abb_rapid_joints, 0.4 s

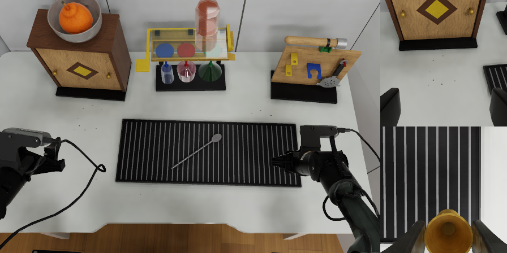R joints -1 78 -36 -2 31 3, 273 -315 118, 33 -1 -95, -4 -100 0, 35. L joints 12 49 -29 -35 25 43, 275 303 258, 81 -11 -57, -14 -99 -1, 69. Camera -2 -38 1001, 39 0 -92, 0 -100 0
T_ROB_R: MoveAbsJ [-1.4,78.4,-35.8,-2.2,31.1,3.0], vmax, fine, tool0;
T_ROB_R: g_MoveTo 35.4;
T_ROB_L: MoveAbsJ [11.9,49.4,-28.8,-34.7,24.5,43.3], vmax, fine, tool0;
T_ROB_L: g_MoveTo 68.8;

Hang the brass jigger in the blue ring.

T_ROB_R: MoveAbsJ [-1.6,77.3,-36.4,-1.8,31.8,2.2], vmax, fine, tool0;
T_ROB_R: g_MoveTo 29.0;
T_ROB_L: g_MoveTo 69.7;
